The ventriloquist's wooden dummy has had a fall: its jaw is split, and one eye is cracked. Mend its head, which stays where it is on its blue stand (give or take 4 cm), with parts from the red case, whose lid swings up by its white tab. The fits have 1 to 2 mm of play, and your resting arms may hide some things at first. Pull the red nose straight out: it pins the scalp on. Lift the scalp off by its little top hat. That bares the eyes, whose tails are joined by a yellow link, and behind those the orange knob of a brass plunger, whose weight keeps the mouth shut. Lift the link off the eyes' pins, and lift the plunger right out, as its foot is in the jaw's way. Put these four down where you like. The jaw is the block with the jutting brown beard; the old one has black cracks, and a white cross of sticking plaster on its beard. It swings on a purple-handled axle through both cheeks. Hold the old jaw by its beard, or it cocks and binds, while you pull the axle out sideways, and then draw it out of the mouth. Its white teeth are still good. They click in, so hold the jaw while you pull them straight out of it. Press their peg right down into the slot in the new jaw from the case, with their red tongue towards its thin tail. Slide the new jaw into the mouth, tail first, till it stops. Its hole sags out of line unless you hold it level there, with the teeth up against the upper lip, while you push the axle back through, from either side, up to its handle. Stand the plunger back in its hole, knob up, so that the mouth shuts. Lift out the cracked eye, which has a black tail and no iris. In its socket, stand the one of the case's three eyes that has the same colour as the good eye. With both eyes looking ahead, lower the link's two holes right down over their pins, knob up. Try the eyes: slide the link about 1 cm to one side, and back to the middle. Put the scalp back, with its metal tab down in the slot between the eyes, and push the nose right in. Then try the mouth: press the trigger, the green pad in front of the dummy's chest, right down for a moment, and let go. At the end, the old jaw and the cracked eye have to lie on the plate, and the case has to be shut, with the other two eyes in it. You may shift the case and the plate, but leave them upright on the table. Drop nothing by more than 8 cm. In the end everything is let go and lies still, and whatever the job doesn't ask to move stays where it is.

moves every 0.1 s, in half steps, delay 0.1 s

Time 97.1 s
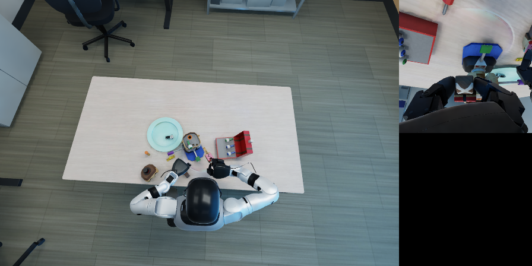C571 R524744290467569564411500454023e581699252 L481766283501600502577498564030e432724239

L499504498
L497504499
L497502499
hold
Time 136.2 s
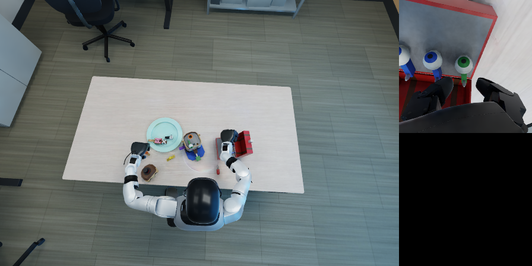C571 R554762332546588514472499596032e557716272 L424761309501600498534502594031e427715247

R517494501501506497505 L488484508507496500500
R513494501501504497505 L490486506506496501500
R508496502502504499505 L492490505
R506496501502502499505 L494494502
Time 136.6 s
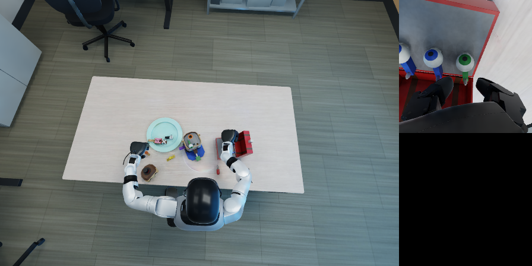C571 R556762332547588513474500597032e557716272 L423759310500600500532500595031e427715247

R504496502502500499505 L498496501
R500498500500500500505
R498498501500500500505
R498500501500498500505
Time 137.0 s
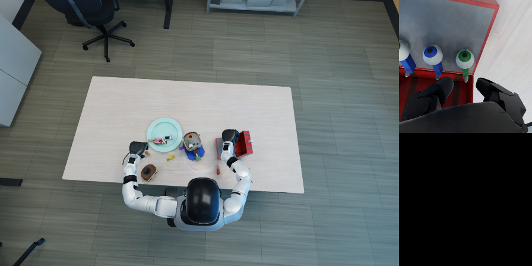C571 R557761332547587513475499597032e557716272 L422759310500600500532500595031e427715247

R498500501500498500505
R497500499500498500505
R500500500500500500505
R500500500502500499505
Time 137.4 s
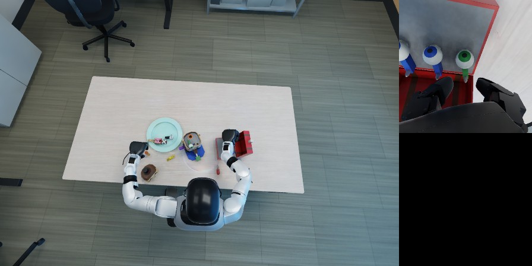C571 R557761332547587513475499597032e557716272 L422759310500600500532500595031e427715247

R500500500500500500505
R500500500500500500505
R499502498500500500505
R500502500500500500505
R500502500500500500481 L498512501
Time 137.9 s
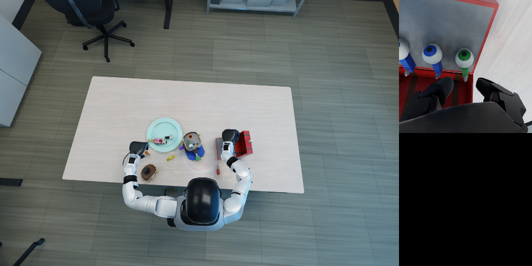C571 R557761332547587513475499597032e557716272 L422759310500600500532500595031e427715247

R500502500500500500481 L498524501
R497512499500500500487 L498528501
R497520499500500500494 L500526496
R500522500 L501518497
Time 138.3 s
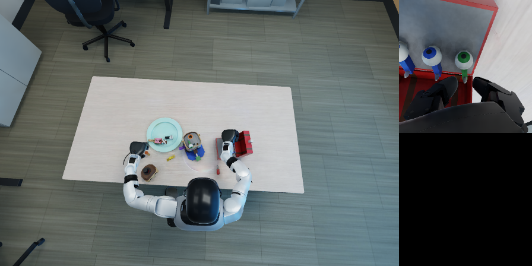C571 R556763332547587514474499597019e556717272 L422761311501600501532499595031e428716248

R504518500 L501516497
R504518500 L502516499
R504520500 L502516499
R504520500 L502514499
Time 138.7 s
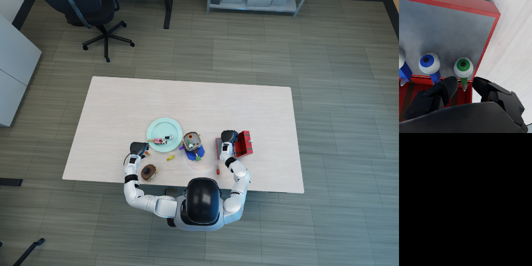C571 R556766333547587514474498597019e554719272 L422763311500600501532499595031e428716248

R503514498 L503512498
R503508498 L503510498
R503504498 L503508498
R502504499 L503508498
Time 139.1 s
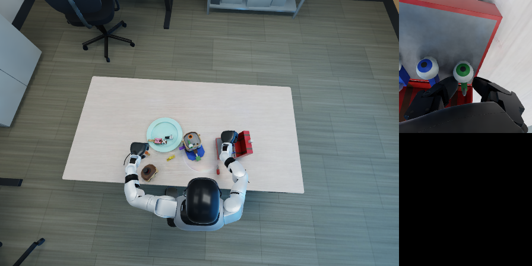C571 R556767333547587514475498597019e553720272 L422764311500600501532499595031e429717249

R501504497 L503506498
R502504499 L503506498
L502504499
hold
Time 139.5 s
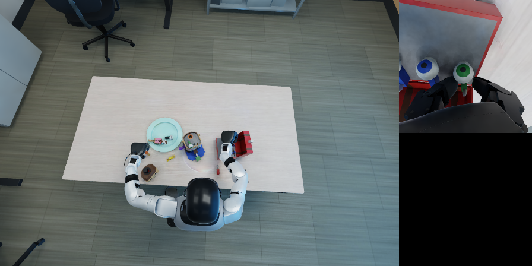C571 R556767333547587514475498597019e553720272 L422764310500600501532499595031e429717249

hold
hold
hold
R500500500499498498483 L500500500500502500467
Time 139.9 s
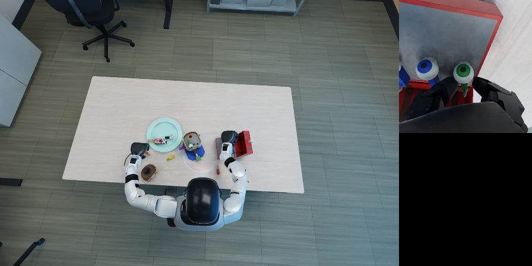C571 R556767333547587513475499597019e553720272 L422764310500600501532499595031e429717249

R502500499499498498483 L500500500500502500467
R502500499500498500490 L500500500500500500478
L500500500500500500487
L500500500500500500487
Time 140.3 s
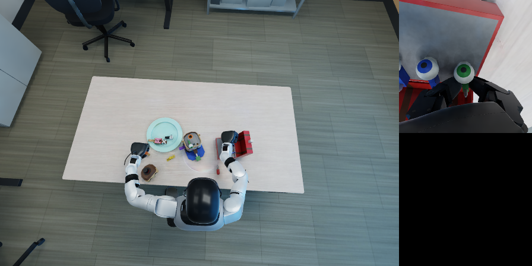C571 R556768333547587514474499597008e553720272 L422764310500600501533499595018e429717249

L500500500500500500487
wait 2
L514458503500508500490
L525414506500514500490
L536378512502518499490
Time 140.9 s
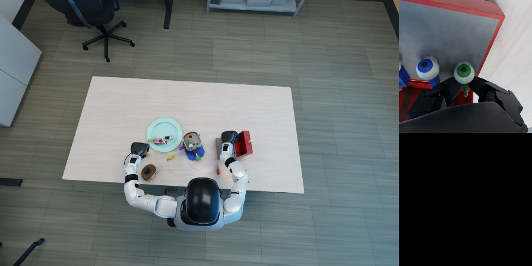C571 R556768332547587514474499597008e553720271 L423760309498600498536503593018e428714248

L543364520507520496490
L551368520504522495490
L557372518504524495490
L573388522504526495490
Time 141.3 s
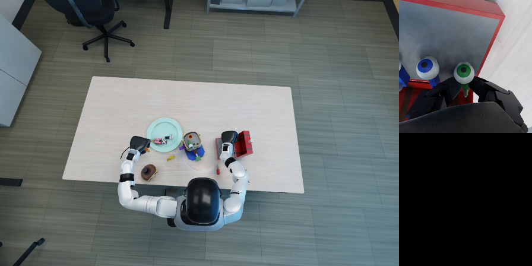C571 R556768332547587514474499597008e553720271 L430738313498600499548502588018e425706248

L587400525504530495490
L590432526501528494490
L582462521498526497490
L578484519496522498490
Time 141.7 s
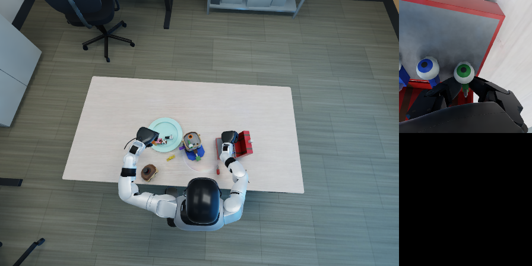C571 R556768332547587514474499597008e554720271 L446725318500600501562499578018e427703255

L578492519497522499490
L578496522500522500490
L576498523500522500490
L548500517500514500490
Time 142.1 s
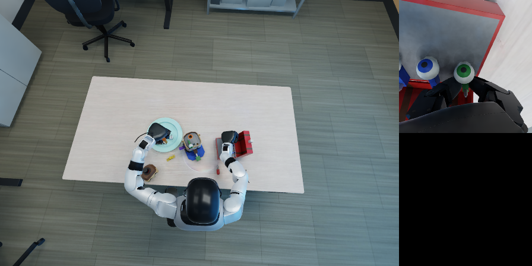C571 R556768332547587514474499597008e554720271 L461723321502600500573498568018e431705263

L547500518499512503490
L558498520501516502490
L580494525502522499490
L550496518500514500490
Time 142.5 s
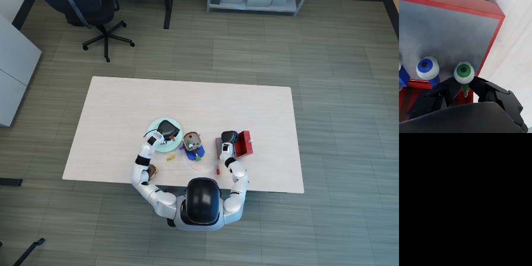C571 R556768332547587514474499597008e554720271 L471723324502600500580499560018e436706270

L550498518500514500490
L556496521500516500490
L571494521502520499490
L551496517503514501490
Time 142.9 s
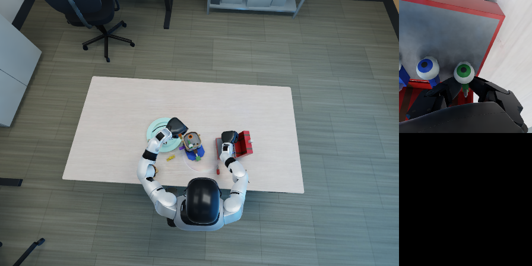C571 R556768332547587514474499597008e554720271 L481724327502600499586499552018e442707275

L537508514503510501490
L530514514502508499490
L529514512503508498490
L525510510503506498490
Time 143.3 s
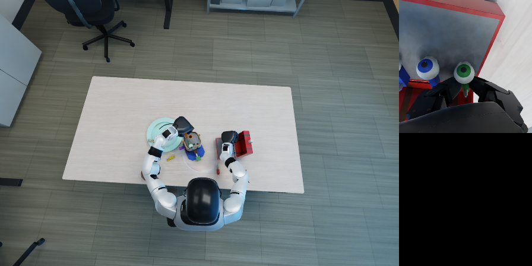C571 R556768332547587514474499597008e554720271 L486728329501600498588500548018e447707279

L521504508504506500490
L521500508503506498490
L519498507503506498490
L519500507503506498490
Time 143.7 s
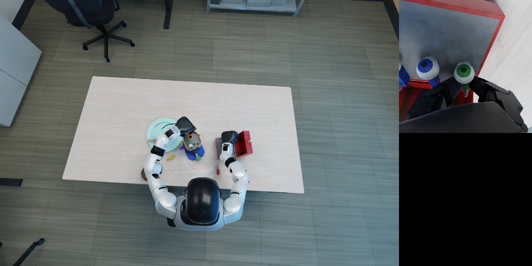C571 R556768332547587514474499597008e554720271 L488730330500600498589501546018e449708280

L519500507504506500490
L519496507503504498490
L515492505
L512488504
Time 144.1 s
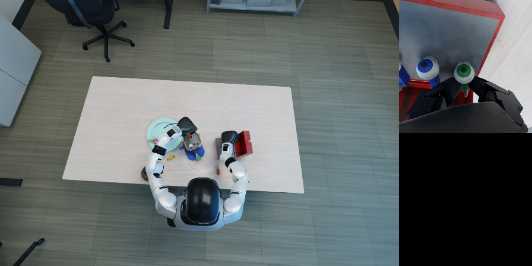C571 R556768332547587514474499597008e554720271 L490732330500600498590501544018e450708280

L509488504
L509488504
L511488502
L508490502
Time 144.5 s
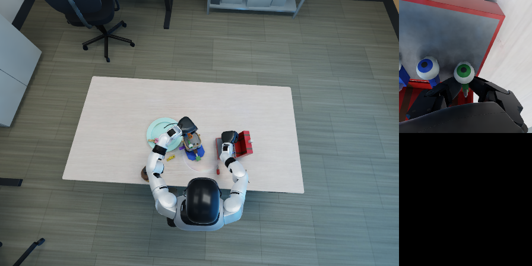C571 R556768332547587514474499597008e554720271 L490731330500600498590500544018e451708280

L506494501
L503496501
hold
hold
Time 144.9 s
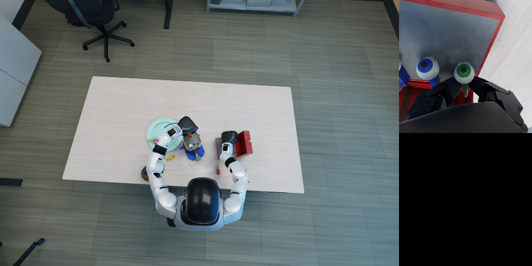C571 R556768332547587514474499597008e554720271 L491731331501600499590500544018e451708281

hold
L503500501
L504502502503502501490
L502508503
L499514503
L497520502
L497522499
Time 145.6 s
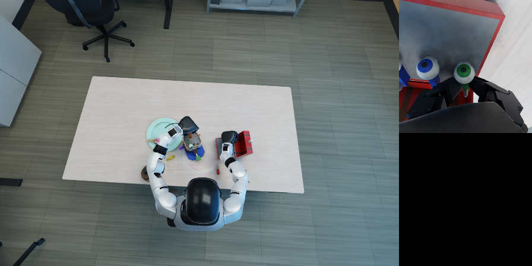C571 R556768332547587514474499597008e554720271 L492731331501600501591498542018e451708281

L496518500
L494514499
L494514499
L496512498
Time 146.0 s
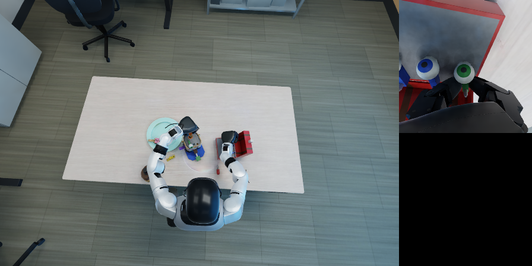C571 R556768332547587514474499597008e554720271 L492732331502600502591498542018e452708281

L496512498
L496512498
L496512498
L496512498
L498510497
L498506497495500503490
L499504498492500505490
L497502499490500506490
L497500499487500506490
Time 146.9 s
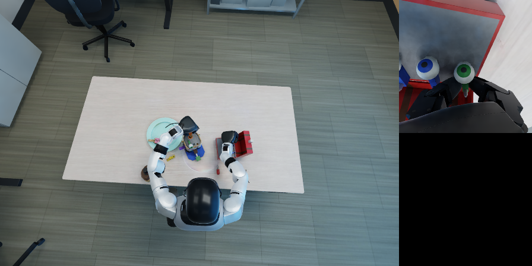C571 R556768332547587514474499597008e554720271 L492732332501600501591499543018e452707281

L496504498490500504490
L496510498
L500506500
L500510500
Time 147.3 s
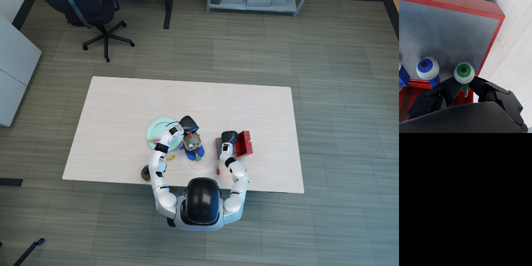C571 R556768332547587514474499597008e554720271 L491733332498600496590503543018e454707282

L500506500
hold
hold
hold
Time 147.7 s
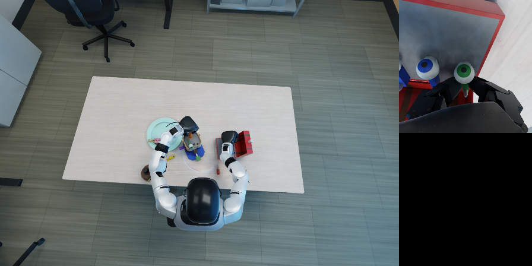C571 R556768332547587514474499597008e554720271 L491734332498600495590503543018e454707282

L500500500
L500504500
L500510500
L500514500
L500512500
L500512500
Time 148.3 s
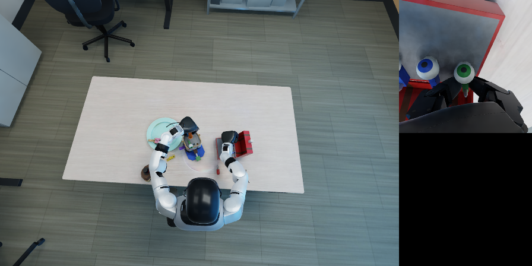C571 R556768332547587514474499597008e554720271 L491736332498600496590503543018e454708282

L500514500
L500514500
L500514500
L500514500
